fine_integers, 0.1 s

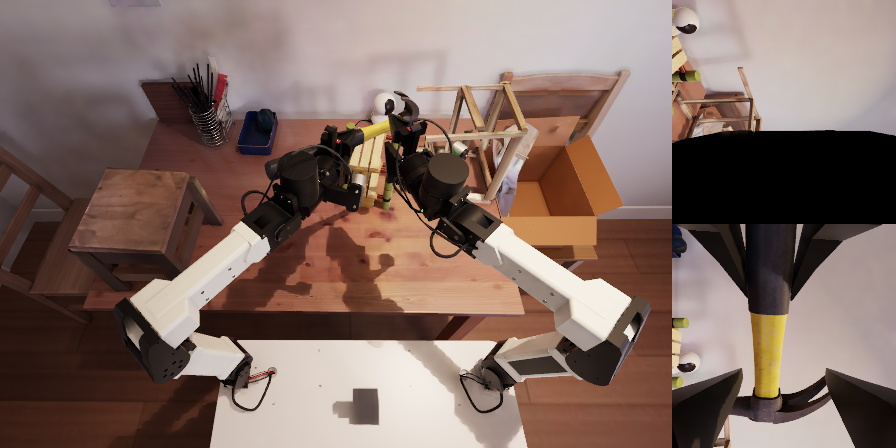R 376 -42 429, 93 37 0, 0 -1 100, 70. L 369 33 420, 86 -51 -6, 3 -6 100, 33. Camera -137 46 931, 52 3 -85, 1 -100 -2
37587,-4190,42944,10137,14763,14849,7018,36921,3278,41953,14858,8101,8113,3254

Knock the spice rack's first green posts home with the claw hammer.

37702,-4484,42845,10155,14708,14687,6982,37097,4046,42812,14411,8330,8392,0
